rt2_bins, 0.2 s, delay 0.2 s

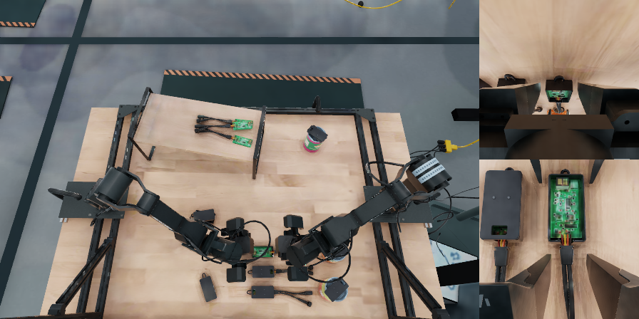R -152 -108 34, 0 50 -87, 100 3 1, 28. L -154 -13 14, 1 -70 -71, 100 3 -2, 47. Camera -301 31 1027, 42 0 -91, 1 -100 1

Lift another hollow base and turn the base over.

0 128 96 157 111 127 135 111 131 144 138 144 90 84 76
